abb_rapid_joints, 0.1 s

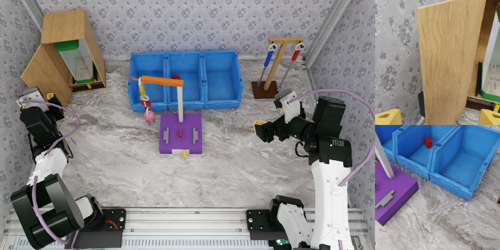R joints -12 49 55 -46 -40 -29, 257 -250 277, 70 50 -50, 59 -81 1, 93. L joints 26 69 30 30 -1 0, 344 485 229, 87 47 -15, 47 -88 0, 55. Camera -153 -5 943, 49 0 -87, 0 -100 0
T_ROB_R: MoveAbsJ [-12.4,49.1,54.5,-45.5,-39.9,-28.9], vmax, fine, tool0;
T_ROB_R: g_MoveTo 93.4;
T_ROB_L: MoveAbsJ [26.3,68.5,29.7,30.2,-0.6,-0.4], vmax, fine, tool0;
T_ROB_L: g_MoveTo 54.5;

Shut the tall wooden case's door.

T_ROB_R: g_MoveTo 93.7;
T_ROB_L: MoveAbsJ [26.9,78.3,35.0,37.2,0.5,-0.3], vmax, fine, tool0;
T_ROB_L: g_MoveTo 53.8;
